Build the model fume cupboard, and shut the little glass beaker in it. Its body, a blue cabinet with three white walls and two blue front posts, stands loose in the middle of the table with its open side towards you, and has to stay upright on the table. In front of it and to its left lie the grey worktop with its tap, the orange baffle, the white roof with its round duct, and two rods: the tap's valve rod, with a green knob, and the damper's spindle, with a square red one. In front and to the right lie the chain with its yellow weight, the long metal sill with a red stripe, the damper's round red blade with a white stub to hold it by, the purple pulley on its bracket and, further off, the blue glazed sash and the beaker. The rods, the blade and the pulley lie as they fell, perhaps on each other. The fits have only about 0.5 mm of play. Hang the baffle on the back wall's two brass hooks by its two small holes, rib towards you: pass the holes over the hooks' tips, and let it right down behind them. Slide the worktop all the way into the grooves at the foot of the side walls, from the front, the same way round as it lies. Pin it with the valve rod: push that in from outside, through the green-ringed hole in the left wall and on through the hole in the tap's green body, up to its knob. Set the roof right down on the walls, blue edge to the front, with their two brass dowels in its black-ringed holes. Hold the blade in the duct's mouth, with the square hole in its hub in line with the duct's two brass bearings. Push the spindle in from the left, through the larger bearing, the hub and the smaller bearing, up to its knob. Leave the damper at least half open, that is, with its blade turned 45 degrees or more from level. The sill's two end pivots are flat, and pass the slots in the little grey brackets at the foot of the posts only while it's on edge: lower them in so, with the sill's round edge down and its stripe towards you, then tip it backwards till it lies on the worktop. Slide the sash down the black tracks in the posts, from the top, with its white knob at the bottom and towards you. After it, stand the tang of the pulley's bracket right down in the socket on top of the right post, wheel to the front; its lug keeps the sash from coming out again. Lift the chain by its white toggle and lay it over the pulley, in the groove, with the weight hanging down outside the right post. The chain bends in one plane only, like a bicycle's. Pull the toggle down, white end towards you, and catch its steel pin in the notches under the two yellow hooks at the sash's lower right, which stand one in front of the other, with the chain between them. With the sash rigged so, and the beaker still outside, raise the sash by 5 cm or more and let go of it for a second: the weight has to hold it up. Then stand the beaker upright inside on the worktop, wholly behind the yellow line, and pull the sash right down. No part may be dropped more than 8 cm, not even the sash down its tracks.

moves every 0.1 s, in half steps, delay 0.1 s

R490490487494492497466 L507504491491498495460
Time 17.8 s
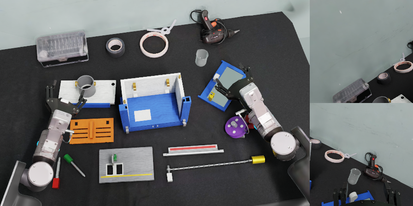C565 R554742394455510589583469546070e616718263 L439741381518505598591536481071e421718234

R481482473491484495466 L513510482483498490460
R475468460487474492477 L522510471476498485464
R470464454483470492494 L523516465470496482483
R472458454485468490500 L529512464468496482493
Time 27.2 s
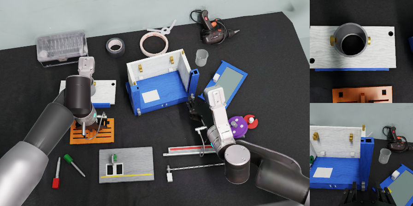C565 R531750379471537588595500531036e620705284 L455772359499599516600500505008e424686284

hold
hold
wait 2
R496506514
R490512527
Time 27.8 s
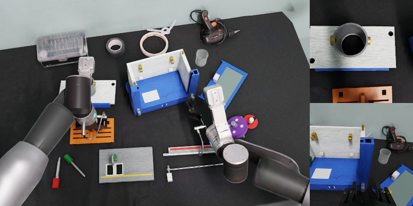C565 R531751380472537588595500530036e618705284 L455772359499599516600500505008e424686284

R490512529
R491510525
R493510523
R491508521
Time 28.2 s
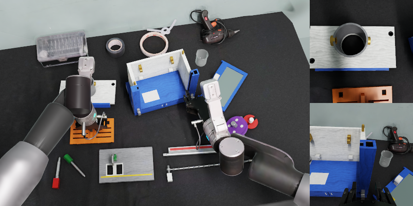C565 R529753385472537589595499530036e615706286 L455772359499599516600500505008e424686284

R494504513500502500464
R497502504500502500464
R500502500500500500477
R500500500500500500480
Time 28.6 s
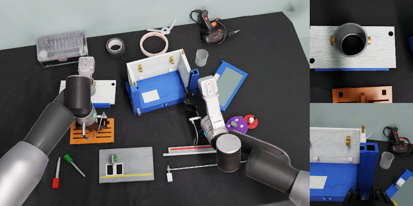C565 R528754388473537589596499530021e613707287 L455772359499599516600500505008e424686284

R500500500500500500480
R500502498500500500480
R498502488500502500490
R495500477500506500490
R490500468500506500490
R486500466500504500490
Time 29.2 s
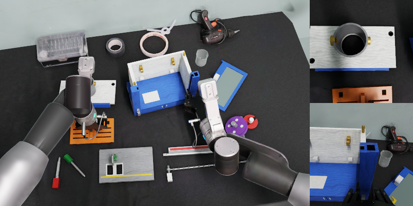C565 R529754386476537590597499526021e613708287 L455772359499599516600500505008e424686284

R484502466500504500490
R482502465500504502490
R480500465498504502490
R479500463498504502490
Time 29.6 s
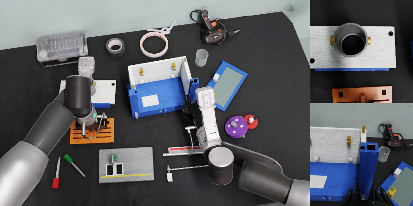C565 R528754380481537591598499521021e611710285 L455772359499599516600500505008e424686284

R479500463500502502490
R479502463500502502490
R481502473
R483502478498500502490
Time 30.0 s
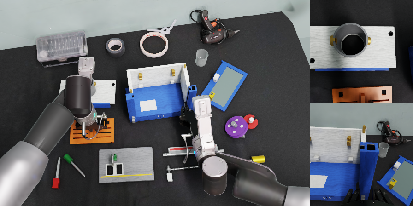C565 R527754375485537592599499517021e610712284 L455772359499599516600500505008e424686284

R485502478498502500490
R485502476
R486502482e492514485
R486502482500500500490e492516483
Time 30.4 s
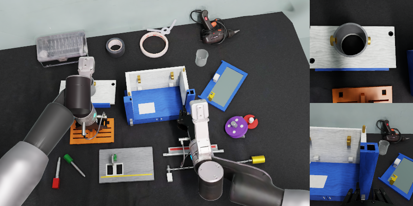C565 R526754372487537592599499515021e608714283 L455772359499599516600500505008e424686284

R489502480
R487502478500502502490
R487502478
R488502484
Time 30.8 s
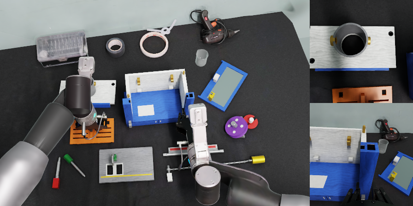C565 R525754370489536592599499512021e607715281 L455772359499599516600500505008e424686284

R489502490e495508489
R491502493e495508491
R491502493
R491502493
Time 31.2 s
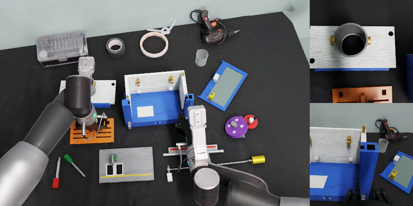C565 R525754369489536593599499512021e607717279 L455772359499599516600500505008e424686284

R491502493
R491500495
R493500495
R496502497
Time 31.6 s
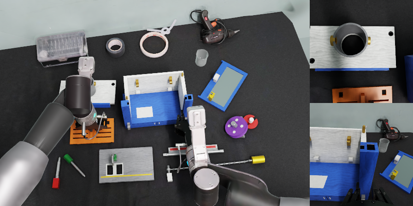C565 R524754368489537592599499513021e607717279 L455772359499599516600500505008e424686284

hold
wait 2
R500500500500500500516
R500500500500500500516
R500500500500500500514
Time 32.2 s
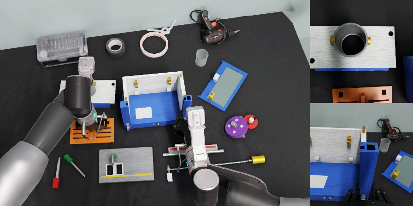C565 R524754368488537592599499513022e606717279 L455772359499599516600500505008e424686284

R507498505
R507498505
R507498505
R506498503
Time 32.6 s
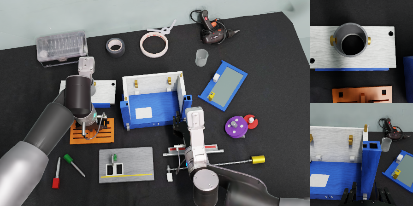C565 R523754368487537592599500514036e607717279 L455772359499599516600500505008e424686284

R507490479
R508480453
R504476438500488502500
R504474440499476506500e568478463
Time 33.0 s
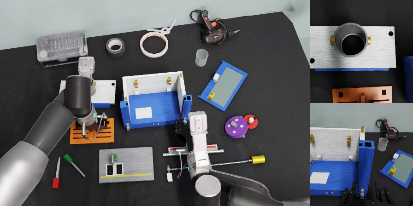C565 R524751364489536592599500512036e608717278 L455772359499599516600500505008e424686284

R511476461501468508500e581460468
R515480478501464508500
R519478494502462502500
R520472501504462501500
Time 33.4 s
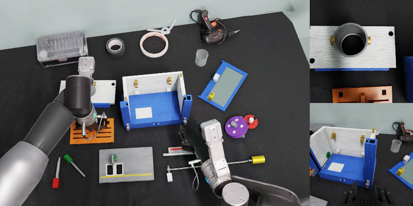C565 R524747355463535586592506538036e624708272 L455772359499599516600500505008e424686284

R523466509504464499500
R524466513505464495500
R523462521505464493500
R525464526503464490500
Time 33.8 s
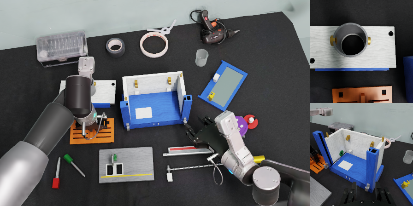C565 R527740355440534573578505562036e636694272 L455772359499599516600500505008e424686284

R526462530504464488500
R526462534504466486500
R523464535502466486500
R522464535502466486500
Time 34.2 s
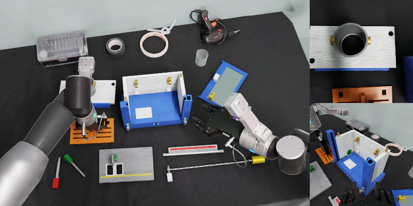C565 R530735358427538557561500579036e640685274 L455772359499599516600500505008e424686284

R520466535502466486500
R518468533500466488500
R510472530498466488500
R508476529497466490500
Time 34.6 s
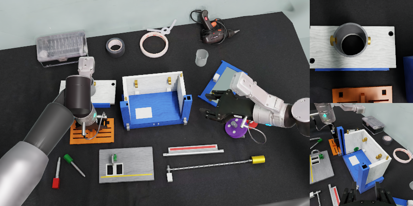C565 R534729363418547532534496594036e638681281 L455772359499599516600500505008e424686284

R503480525497464492500
R501486522497464492500
R494490515497464494500
R490496511497464496500
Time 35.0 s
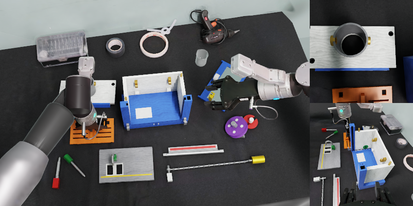C565 R535726366415553508508498600036e630681291 L455772359499599516600500505008e424686284

R489502509498476498500
R485506506498488498500
R486510500498492498500
R486508498500492500500
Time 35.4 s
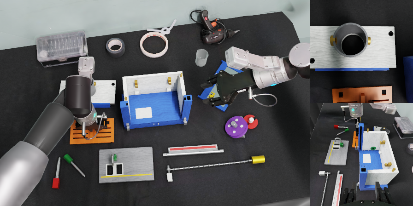C565 R533726367416554494493499600036e622681299 L455772359499599516600500505008e424686284

R486508498500492500500
R490508499
R494504499
Re501488504
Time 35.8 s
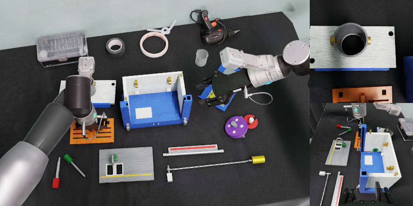C565 R530727367416554491489499599036e619681301 L455772359499599516600500505008e424686284

Re501488504
R504502501
hold
hold
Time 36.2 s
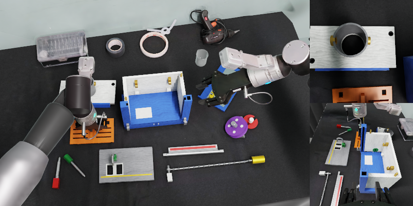C565 R530727367417554491488499599036e619680302 L455772359499599516600500505008e424686284

hold
hold
hold
hold
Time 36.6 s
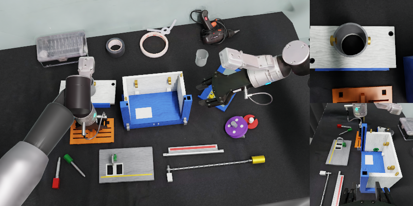C565 R530728367417554490488500599036e619680302 L455772359499599516600500505008e424686284

hold
R488508498
R478514499
R476516495
R478516495
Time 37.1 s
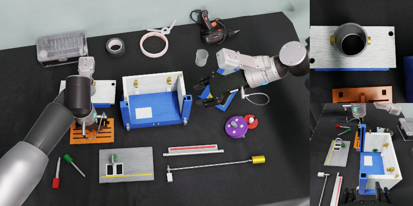C565 R528729367416554491489499599036e618680302 L455772359499599516600500505008e424686284

R482514496
R483512494e493492507
R488510496e495488507
R488508496
